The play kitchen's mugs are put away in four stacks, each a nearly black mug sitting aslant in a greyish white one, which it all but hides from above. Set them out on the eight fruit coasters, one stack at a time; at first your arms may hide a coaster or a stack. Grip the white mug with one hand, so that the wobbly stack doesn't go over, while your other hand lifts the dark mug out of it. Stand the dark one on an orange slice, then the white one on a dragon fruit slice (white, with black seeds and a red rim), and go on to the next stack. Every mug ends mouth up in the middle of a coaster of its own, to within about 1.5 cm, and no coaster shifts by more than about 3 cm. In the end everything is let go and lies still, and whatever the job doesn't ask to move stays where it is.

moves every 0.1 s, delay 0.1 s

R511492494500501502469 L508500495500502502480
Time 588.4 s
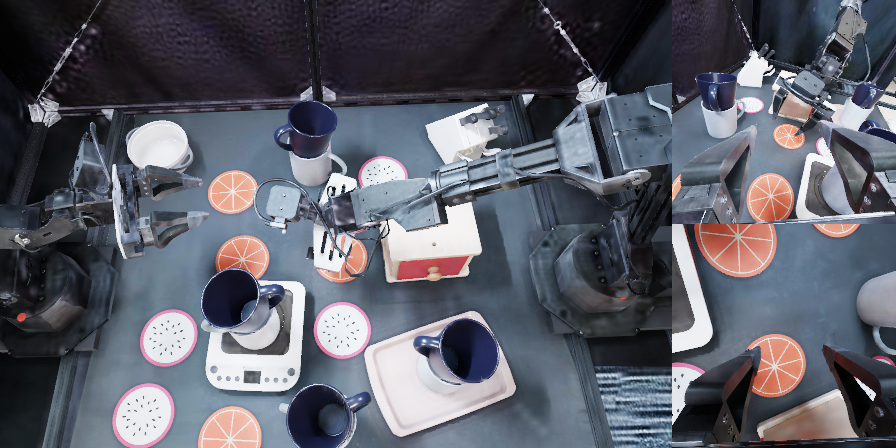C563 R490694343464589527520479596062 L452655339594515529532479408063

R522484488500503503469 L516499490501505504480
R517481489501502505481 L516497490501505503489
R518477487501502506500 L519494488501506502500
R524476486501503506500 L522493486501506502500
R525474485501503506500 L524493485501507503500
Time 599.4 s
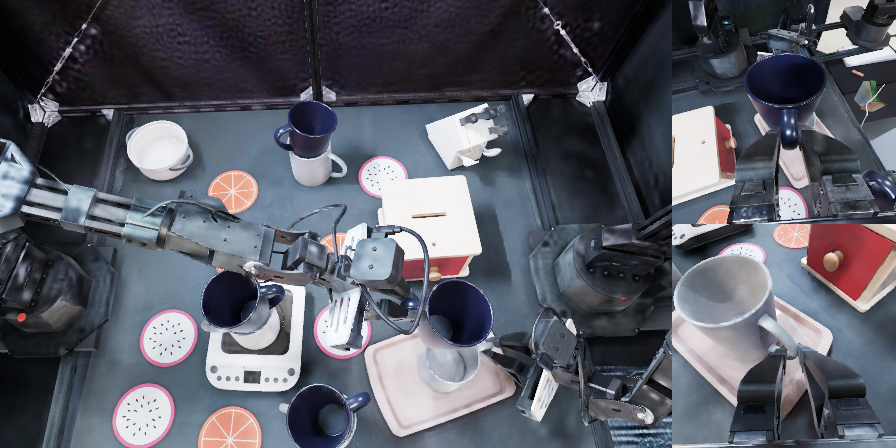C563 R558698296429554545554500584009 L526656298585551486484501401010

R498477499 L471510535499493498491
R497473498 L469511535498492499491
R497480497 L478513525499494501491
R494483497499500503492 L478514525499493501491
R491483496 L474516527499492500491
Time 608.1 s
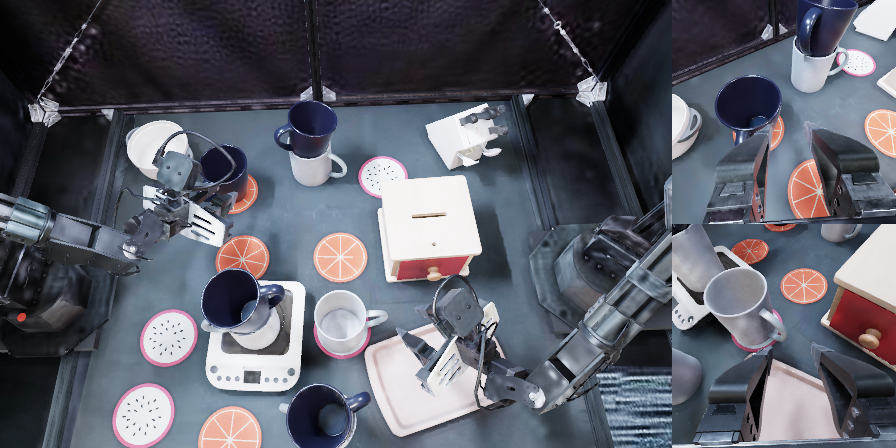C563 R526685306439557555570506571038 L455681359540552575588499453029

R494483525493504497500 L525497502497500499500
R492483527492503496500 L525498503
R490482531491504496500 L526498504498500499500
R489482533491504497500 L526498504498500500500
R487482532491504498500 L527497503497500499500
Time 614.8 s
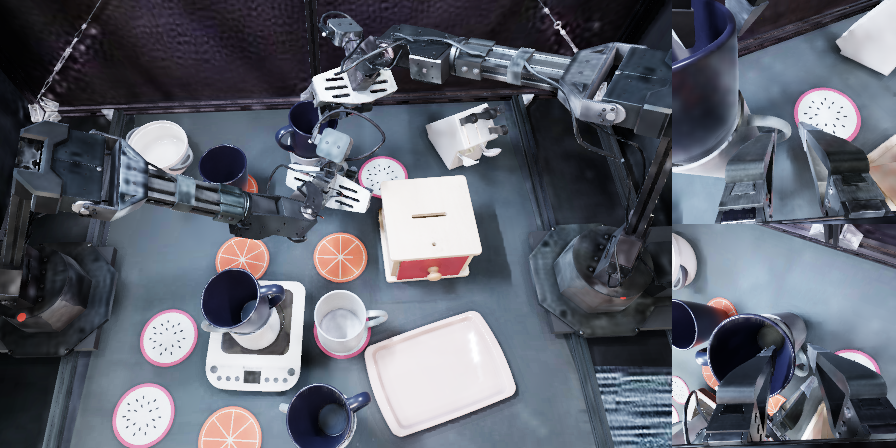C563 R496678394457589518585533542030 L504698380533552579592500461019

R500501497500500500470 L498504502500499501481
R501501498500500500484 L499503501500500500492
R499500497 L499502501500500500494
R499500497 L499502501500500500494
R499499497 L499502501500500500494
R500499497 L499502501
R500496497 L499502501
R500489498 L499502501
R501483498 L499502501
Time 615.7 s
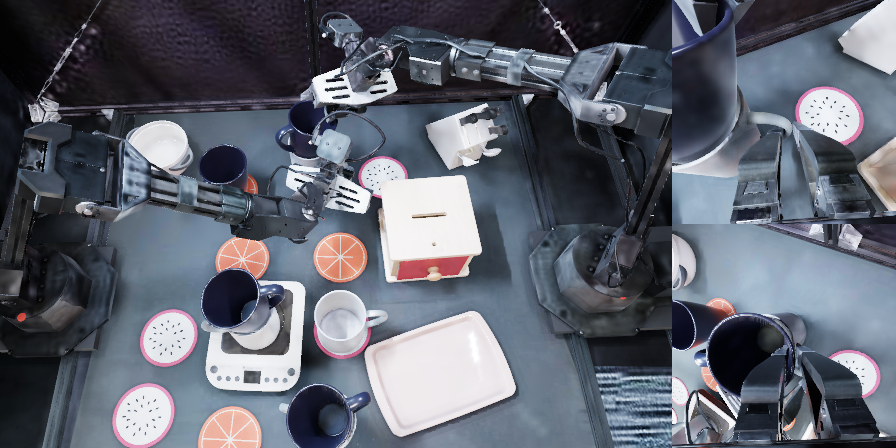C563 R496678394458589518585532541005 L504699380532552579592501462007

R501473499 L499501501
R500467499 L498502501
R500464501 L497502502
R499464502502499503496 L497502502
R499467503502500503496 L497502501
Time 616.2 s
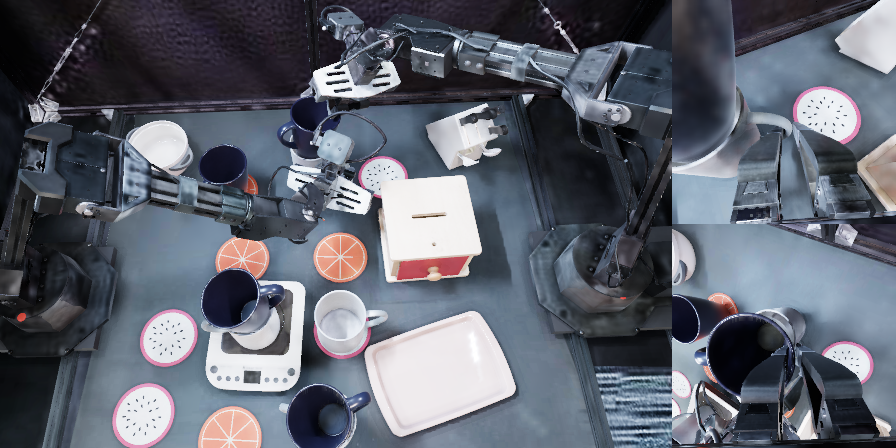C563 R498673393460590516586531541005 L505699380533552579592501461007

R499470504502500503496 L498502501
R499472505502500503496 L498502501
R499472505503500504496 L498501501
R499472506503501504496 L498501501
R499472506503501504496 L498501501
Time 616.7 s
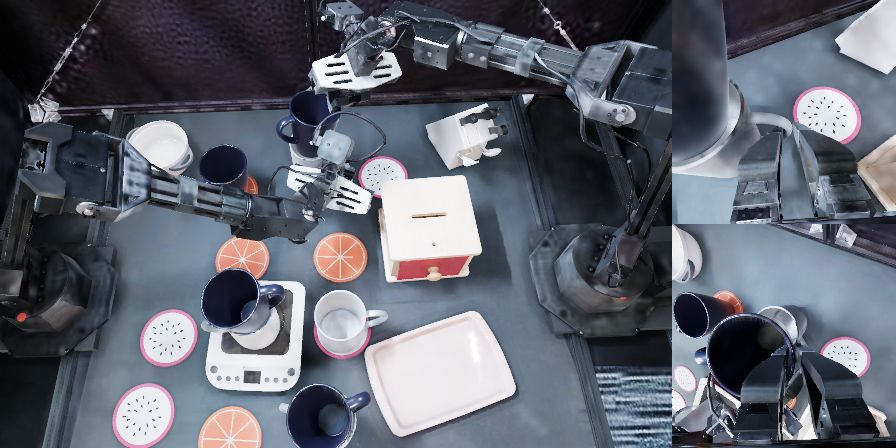C563 R498669392460591515586531542005 L505699380533552579592501461007

R499474506503501503496 L498501501
R500478506503501503496 L498501501
R500481507503501503496 L498501501
R500481506503501504496
R500481506503501504496
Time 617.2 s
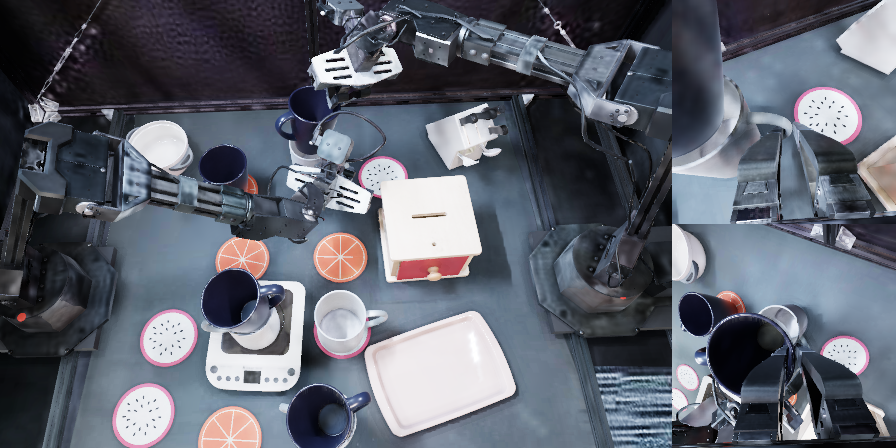C563 R498666392460591515586530542005 L505699380533552579592501461007

R499482507503501504496
R500486506502501503496
R500492505
R501496504
R501498503
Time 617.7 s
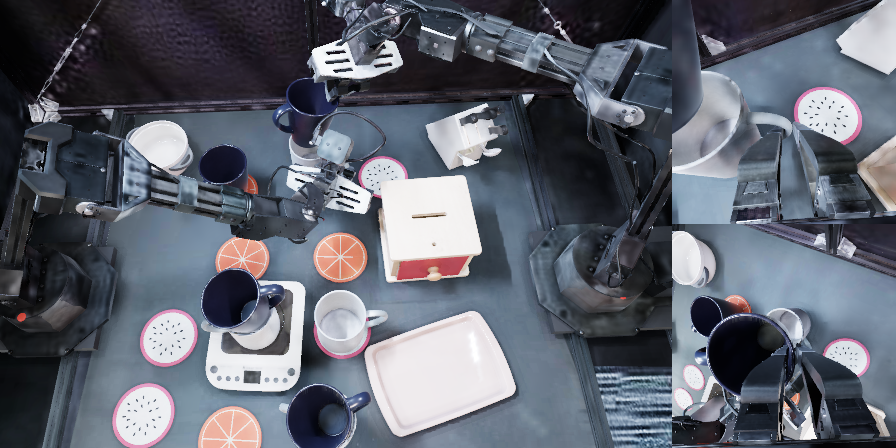C563 R497662393458589517585532542005 L505699380533552579592501461007

R501498502
hold
hold
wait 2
R490491495501499500496
R479481489502498500496
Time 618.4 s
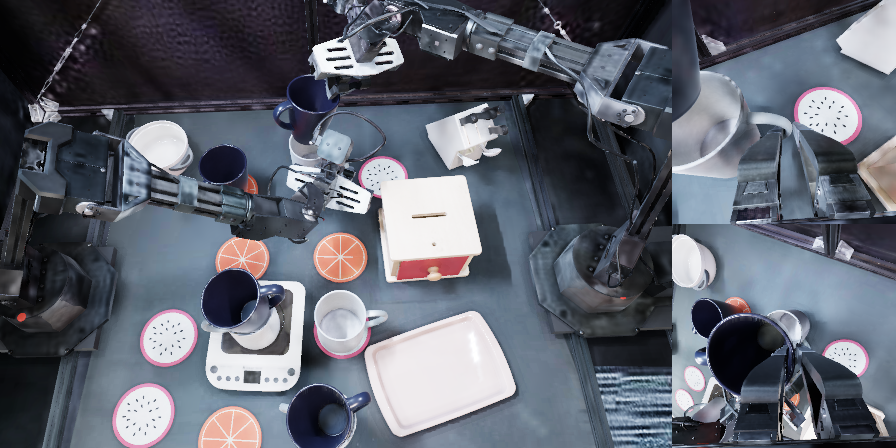C563 R497660394457589518585532542005 L505699380533552579592501461007

R480485488
R478489479501496498496 L499496500
R478491476501496498496 L500491500
R478489475501496498496 L500488500
R477484465501494497496 L501476500
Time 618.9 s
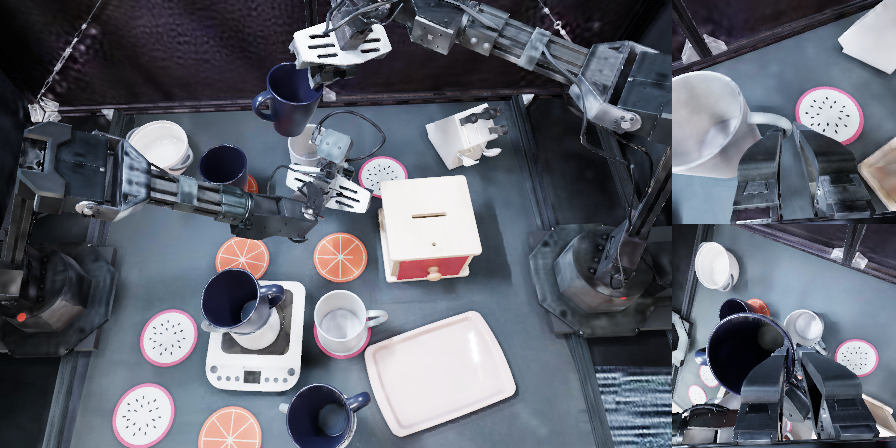C563 R490649388455587520583533545005 L504699381532553579592501462007

R477479456502493496496 L502464499
R481483453502492495496 L503468494504505498494
R485488454502491495496 L506471489509510497494
R489493459501492494496 L507478484512514497494
R493500474500495495496 L511478483510512497494
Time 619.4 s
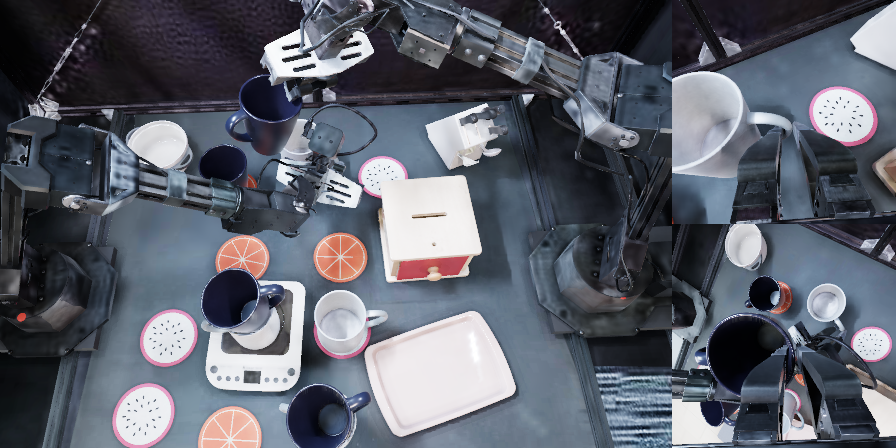C563 R483636369455588518578529555005 L499698382531551580592505461007

R493502473500495495496 L510480479510514497494
R493503467501494495496 L507482476510516496494
R492500461501493495496 L503485475511519496494
R492503468501494496496 L507482479509515496494
R492504468501494496496 L507481478507516497494
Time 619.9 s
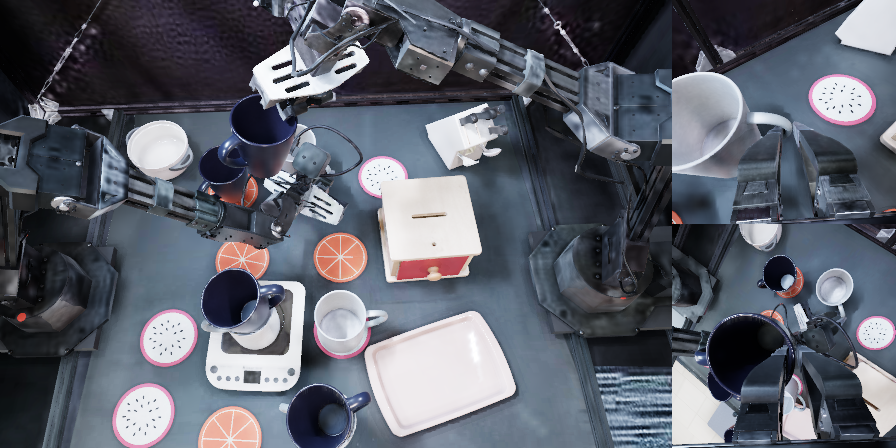C563 R482632357457589516575526561005 L496699378542544579586509449007

R492506466501494495496 L503482478505517498494
R491505460501493495496 L501482476504519498494
R491507468501494496496 L505482481504515497494
R491508466501494496496 L508480484502514498494
R490509465501494496496 L509477484500515500494
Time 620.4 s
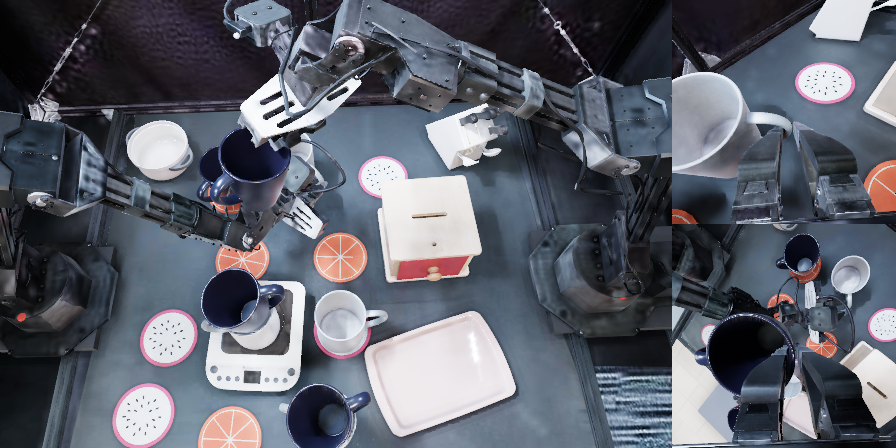C563 R480629343458590513569523568005 L493699372557542571574511434007

R489509460501493496496 L509475483499517501494
R491510467501494496496 L510476486500513499494
R491511466501494497496 L513475487500513500494
R490512465501494497496 L516473486499514501494
R488513460502493497496 L518470486498516502494
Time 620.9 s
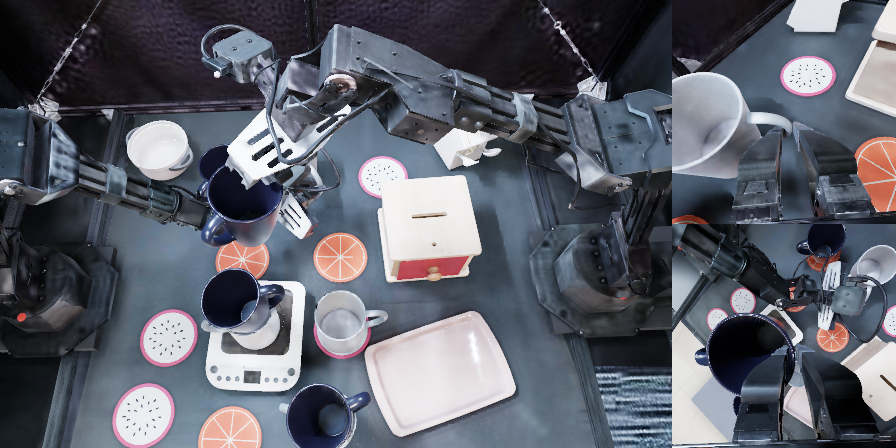C563 R478628329458590510564521574005 L493697369564550558562511422007

R491512467501494497496 L517473489500512500494
R491514466501494497496 L520470490500513499494
R489515464501494497496 L524466490500515500494
R488517459501494497496 L526462490499516500494
R491516467501495497496 L523466492501512498494
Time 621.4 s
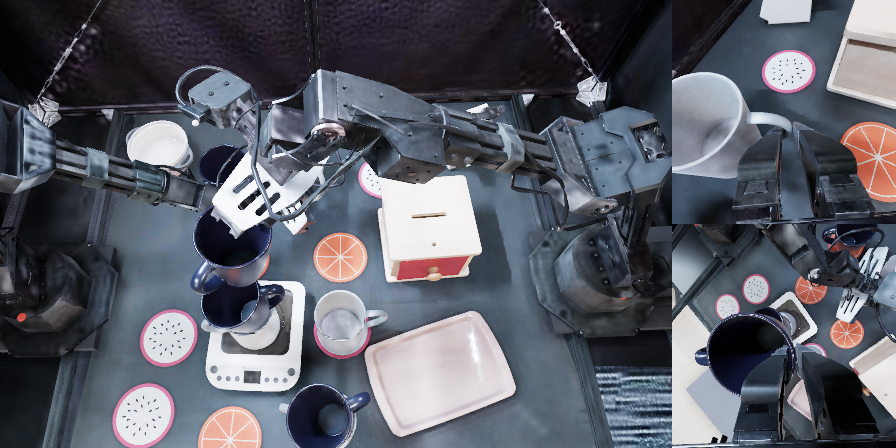C563 R475629317458590508558521579005 L495694367568558545549510413007

R491517466501494498496 L523467493500512498494
R489520466501494498496 L525466493500514498494
R487523461501494498496 L526463493499516498494
R490520469501495498496 L523465495501512496494
R491524468502495497496 L522466495502513496494
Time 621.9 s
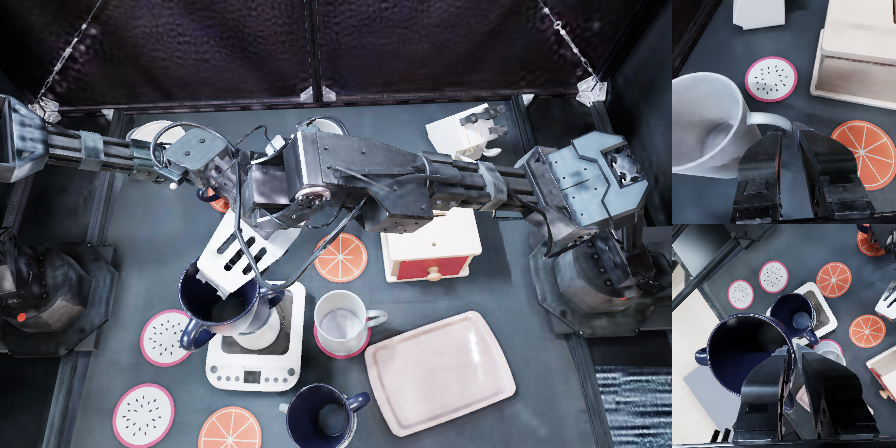C563 R471633301457590503550521584005 L499690366571564529534505406007

R490527469502495497496 L524467495502516495494
R488532465502495497496 L525466495501518495494
R492526473502496497496 L522470496500511494494
R492528474502496498496 L520476496499511495494
R490533475503496498496 L521480495500515495494
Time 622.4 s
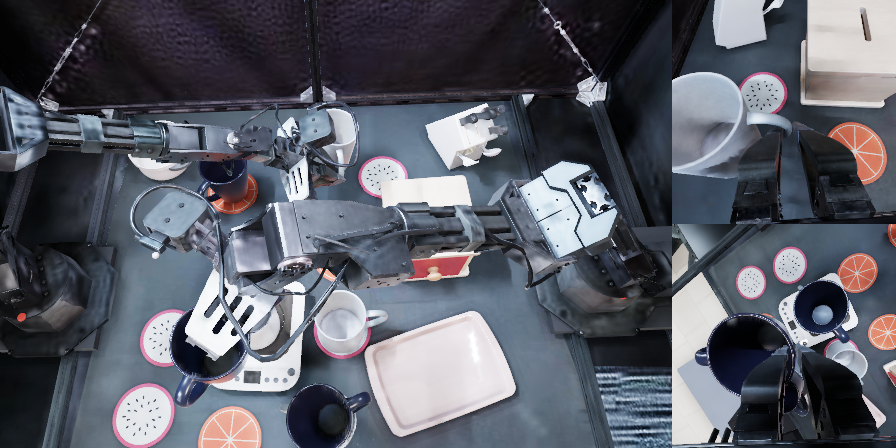C563 R468640291458591502545519587005 L503685366575564517519503402007

R487541472503495497496 L521481496500517495494
R492534477503496497496 L518481497501512495494
R493533477503496497496 L518482497501513494494
R492536478503496498496 L519484495501515494494
R490544477503495497496 L519484496500517493494
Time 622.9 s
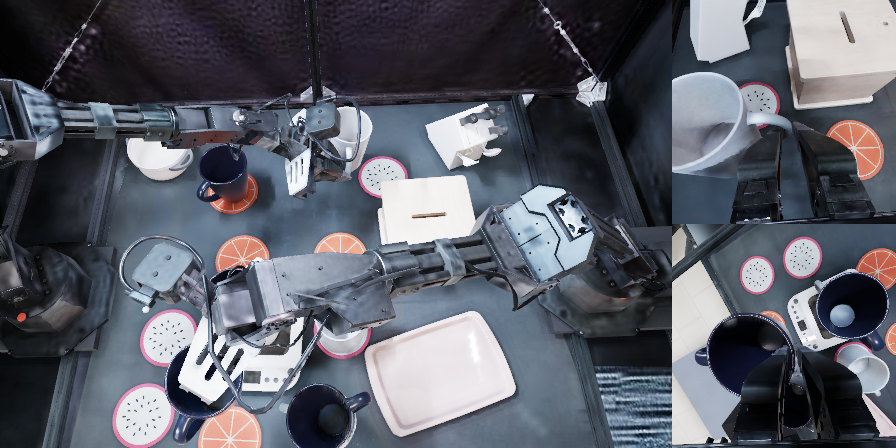C563 R464652282459591502541516590005 L506685367577563499499500400007

R493534482503496498496 L517483497501512494494
R495538483503497497496 L517484496501513494494
R494540483503497497496 L518486496501515493494
R493548481504496497496 L518487495501518492494
R494551481503496497496 L517488495501519492494
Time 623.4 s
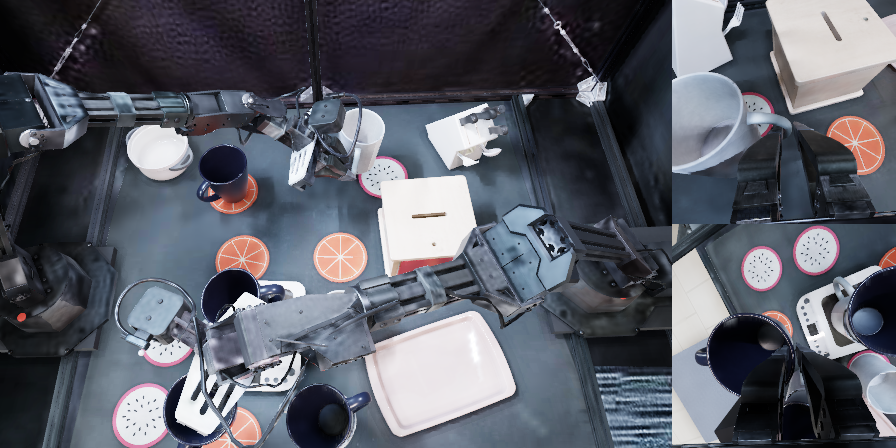C563 R460665276461592502537514592005 L508687368578561483481498402007

R495548482503496498496 L517490495501519492494
R497546486503497497496 L517488494501517492494
R500543490503498497496 L516490492501516493494
R502537494502499498496 L515491492502514493494
R503533496 L515491493502513493494
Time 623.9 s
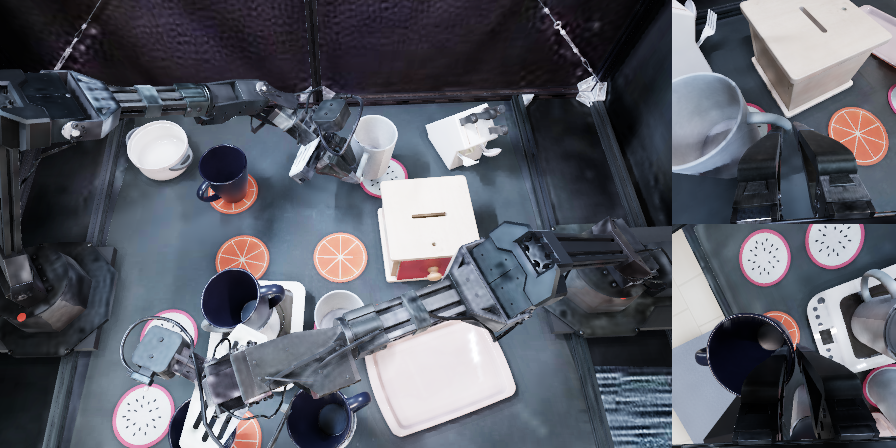C563 R458678272461592502535512593005 L510690368575557467463496407007

R504524496 L514489493502511493494
R503511496 L513486493503508494494
R503506496 L512487494503505494494
R503506496 L512488494503504494494
R503506496 L512489494503504494494
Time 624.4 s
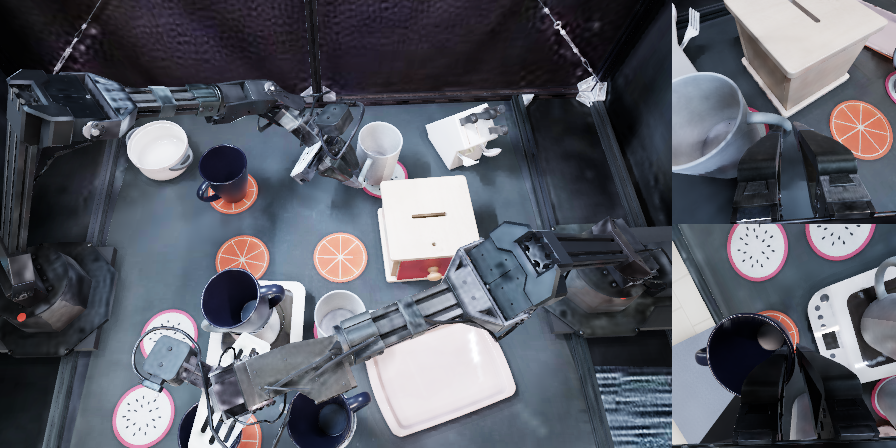C563 R458687272462593503535511593005 L511694367573555460455496411007

R503506496 L511489495503503495494
R504507496 L511490495503503495494
R504507496 L511489495502503495494
R503503496 L511488494502503495494
R503500496 L511485494502503495494
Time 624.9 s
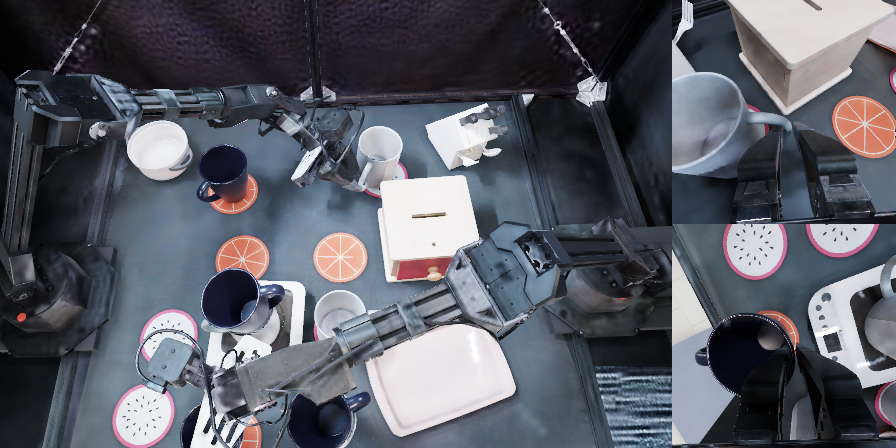C563 R458689272462593503535511593005 L511697367573555460454497411007

R503500496 L511485494502502495494
R504500496 L511485494502502495494
R503500496 L511485494502503495494
R503500496 L510485493503503496494
R503499496 L509486493502503496494
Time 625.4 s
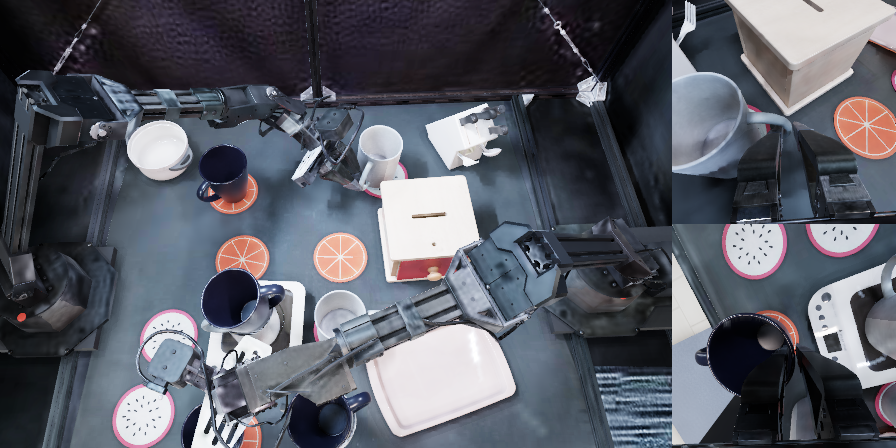C563 R458690272462593503535511593005 L512696367574555460454498411007

R503498497 L508488494502502497494
R502499497 L506490494501502498494
R502499497 L504492497
R501499498 L502493500
R501499498 L500495502
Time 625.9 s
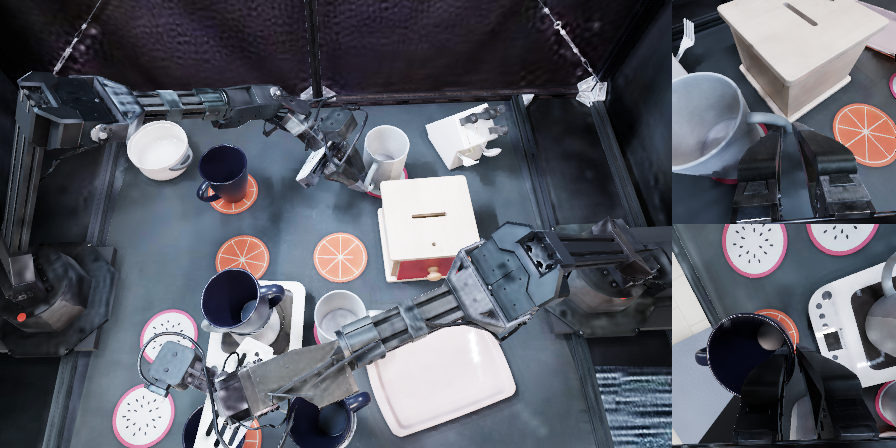C563 R458690272462593504534510593005 L514694366574553459452500412007

L500496501
L500497501
L500496502
R499499502 L500497501
hold
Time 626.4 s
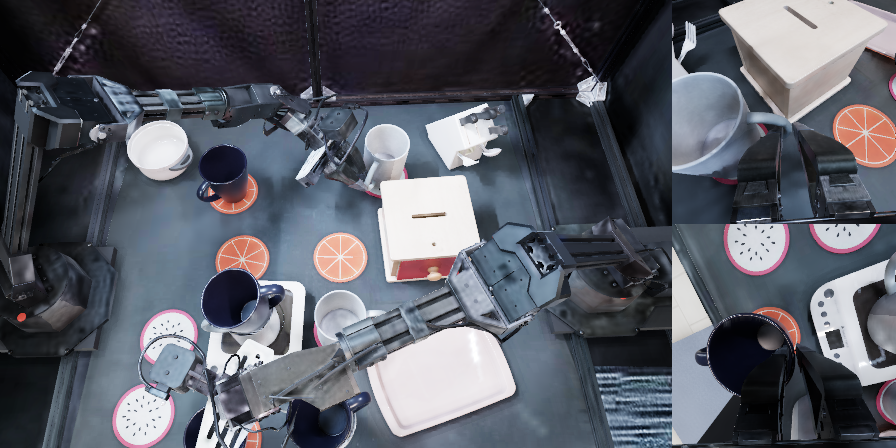C563 R459690271463593503534510593005 L514694366574553459452500412007

R499499502
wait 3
R500500500 L501505500
R501501499 L503508500
R501502499 L503510501
R501502499 L502515500
R500501500500500500534 L501517499
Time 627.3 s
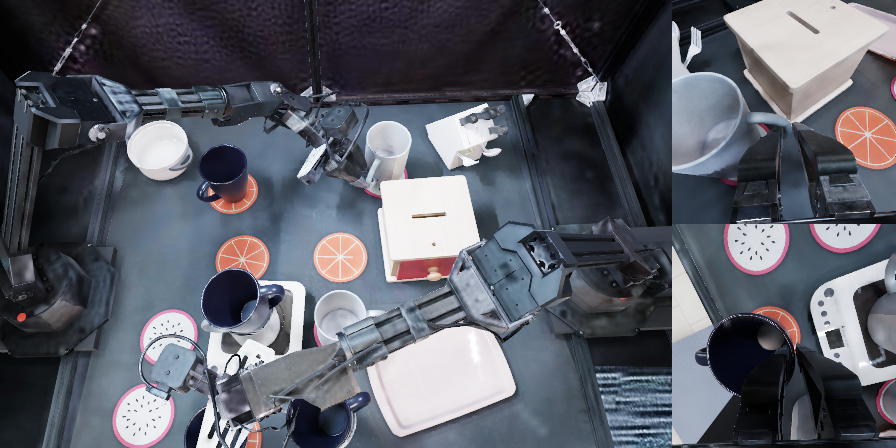C563 R459690271462593503534511593005 L515692366575553460452501412007

R500501499500500500534 L501518498
R501501499500500499525 L500518498
R502503499500500499507 L500517498
R505495498 L500516498
R507487499 L499516497
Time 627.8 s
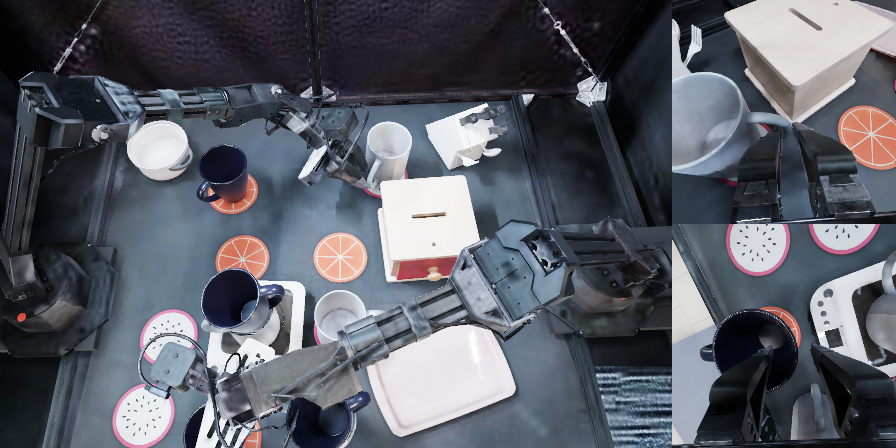C563 R459688271462592503534511593037 L515694367575553460452502412007

R511477498 L499515498
R513471498 L499515497
R510476498 L499515497
R508475500 L499512497499500501522
R508475502 L499507498500500501522
